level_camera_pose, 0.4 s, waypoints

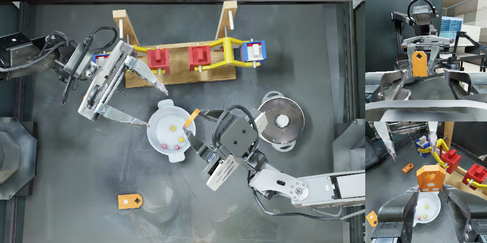R 13 605 68, -71 45 54, 63 6 77, 33. L -60 587 94, 87 -7 -49, -49 -1 -87, 58. Camera 857, -1 99 12, 100 1 0
R503651267429545554563506577033 L485647274587493451451499413058

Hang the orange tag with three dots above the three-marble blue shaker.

R501651265424544549555503583000 L485646273587493450450501413059
